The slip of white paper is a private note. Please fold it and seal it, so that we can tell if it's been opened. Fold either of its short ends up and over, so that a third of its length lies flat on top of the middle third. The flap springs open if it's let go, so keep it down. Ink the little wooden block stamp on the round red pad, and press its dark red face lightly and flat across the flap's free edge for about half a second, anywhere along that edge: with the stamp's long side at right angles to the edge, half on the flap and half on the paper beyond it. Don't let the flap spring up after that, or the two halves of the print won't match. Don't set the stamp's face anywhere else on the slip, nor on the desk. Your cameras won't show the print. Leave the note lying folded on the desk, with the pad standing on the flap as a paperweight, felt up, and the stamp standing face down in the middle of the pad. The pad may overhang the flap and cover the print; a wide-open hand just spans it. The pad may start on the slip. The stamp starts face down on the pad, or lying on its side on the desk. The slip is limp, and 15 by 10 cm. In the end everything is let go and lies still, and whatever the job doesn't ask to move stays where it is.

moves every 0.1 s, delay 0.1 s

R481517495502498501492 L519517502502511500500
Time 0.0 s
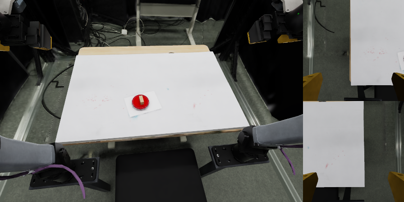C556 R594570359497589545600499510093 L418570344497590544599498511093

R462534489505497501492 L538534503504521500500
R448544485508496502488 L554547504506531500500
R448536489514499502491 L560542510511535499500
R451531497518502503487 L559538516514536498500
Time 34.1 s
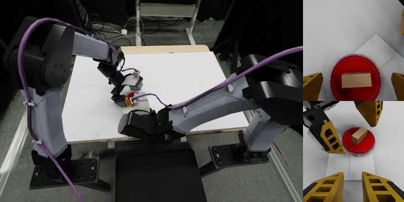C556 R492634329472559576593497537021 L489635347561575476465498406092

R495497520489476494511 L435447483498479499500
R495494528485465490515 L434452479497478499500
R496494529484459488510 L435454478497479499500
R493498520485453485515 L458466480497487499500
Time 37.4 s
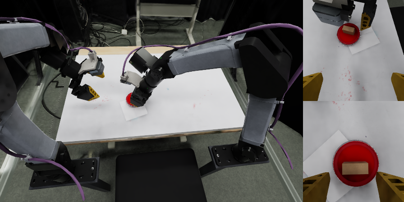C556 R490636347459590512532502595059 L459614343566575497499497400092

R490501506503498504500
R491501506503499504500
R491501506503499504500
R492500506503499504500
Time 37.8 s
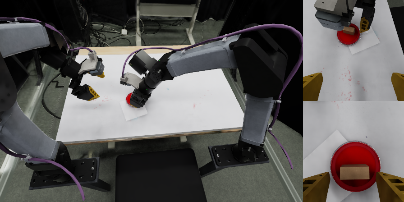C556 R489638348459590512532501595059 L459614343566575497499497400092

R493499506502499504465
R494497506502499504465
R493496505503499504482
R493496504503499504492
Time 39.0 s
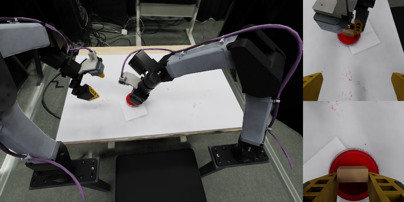C556 R487639349455588514530500595034 L459614343566575497499498400092

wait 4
R500501500499500499490
R501503499
R501505499
R502507499499500498490
R502509499498500497490
R503511499498500497490
R503513498498500497490
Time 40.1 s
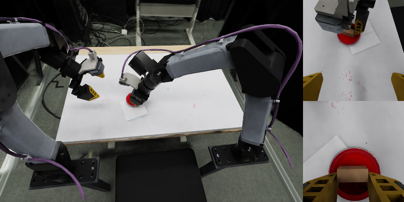C556 R487639349455588514530500595034 L459614343566575497499498400092

R503513498498500496490
R504515498498501496490
R500500500500500500490
hold
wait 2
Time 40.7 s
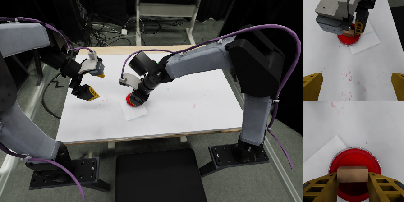C556 R487640349455588514530501595034 L459614343566575497499498400092

R501502499
R501503499
R499492501501500501490
R496481503503500504490
R495478504503500504490
R495474504503500505490
R495474504503500505490
R495475504503500505490
R495476503503500505490
R495477503503500504490
R495478503503500504490
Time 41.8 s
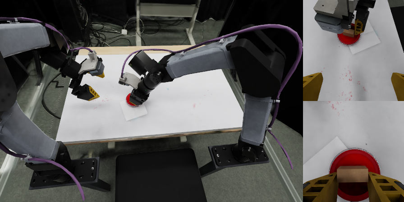C556 R487639349454588514530500595034 L459614343566575497499498400092

R495478503503500504490
R495480503503500504490
R497486503502500503490
R498494502
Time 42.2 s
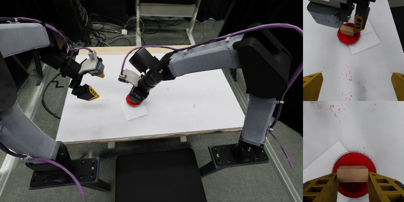C556 R486634349452586516530499595034 L459614343566575497499498400092

R498498502
R498499501
R498499501
hold
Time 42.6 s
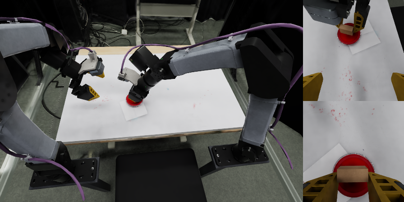C556 R485633350451585516530499595034 L459614343566575497499498400092

hold
R501502500
R500502500
R501502500
R500502499
R501502499
R501502499
R501502500
R501502499
R501502500
R501502500
R501502500
R502502494499508499490
R503503489499515499490
R506503486499523498490
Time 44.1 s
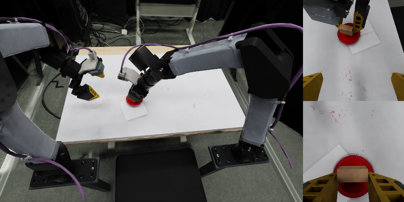C556 R485633349451585517532499595034 L459614343566575497499498400092

R508503482499527499490
R509499485500530500490
R510497489500532501490
R511497492501533501490
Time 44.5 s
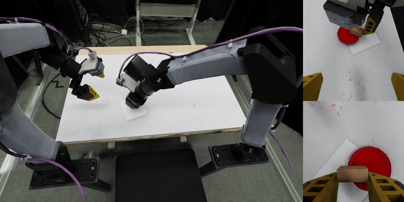C556 R485635342457587524549500587034 L459614343566575497499498400092

R514499491501533500490
R517501489501533498490
R519502487500534497490
R520503488501534497490
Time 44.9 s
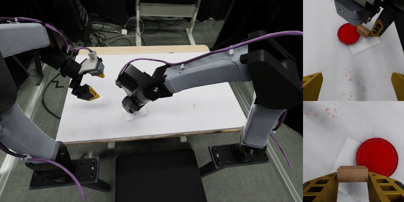C556 R484634338463587533567501574034 L459614343566575497499498400092

R519502490501534497490
R516502494502533498490
R514506497502531498490
R515514500502524496490
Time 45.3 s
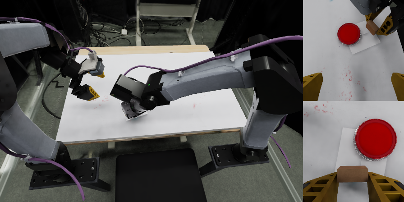C556 R486633332474588540586502552034 L459614343566575497499498400092

R516521501502516494490
R515519503503511494490
R513517504504508495490
R512518503504506495490
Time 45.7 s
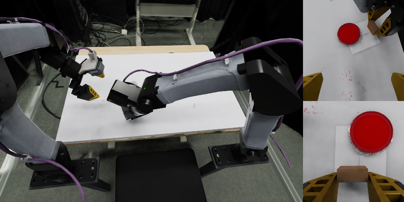C556 R487635331479588543591503541034 L459614343566575497499498400092

R512521503503505494490
R512524503503504494490
R512523503503504495490
R511519503503504496490
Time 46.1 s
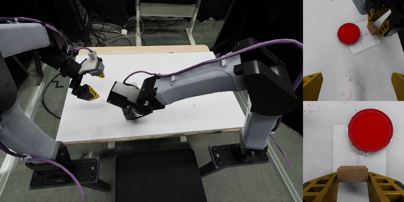C556 R488637331480588543592501539034 L459614343566575497499498400092

R510517503504504496490
R509515503504504496490
R510515503504504496490
R510515503503504496490
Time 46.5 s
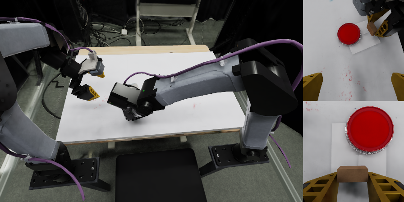C556 R488637331481588543592501539034 L459614343566575497499498400092

R509513502503503496490
R505508502502502498490
R502502501
hold
